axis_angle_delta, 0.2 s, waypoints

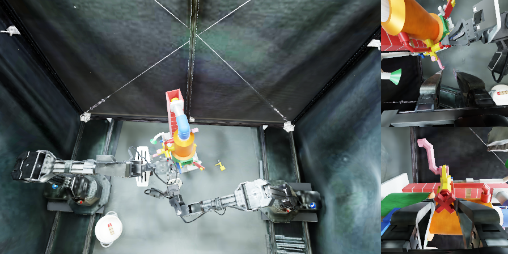R 115 70 193, 95 31 -8, 10 -2 100, 26. L 91 146 256, 37 -26 -89, -93 -6 -37, 26. Camera -207 7 1226, 44 -2 -90, 4 -100 4

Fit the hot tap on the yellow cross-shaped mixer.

right position: 0.2 -0.2 0.1; rotation: 0.78 0.61 -0.09 10.2; gripper: 2.4
left position: 0.0 0.0 0.0; rotation: 0.54 -0.75 -0.38 0.1; gripper: 2.6
